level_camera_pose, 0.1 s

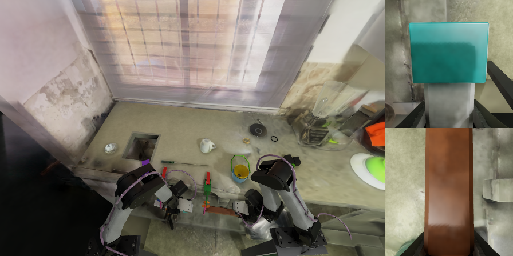R 263 1011 226, -44 89 7, 14 -1 99, 30. L -84 1003 260, 17 98 3, -16 6 -99, 30. Camera 875, 0 77 64, 100 0 0
R566753307456589507514499599030 L479751315517598503484506401030

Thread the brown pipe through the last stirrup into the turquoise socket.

R567754305457590505514501599019 L479751315517598503484506401019
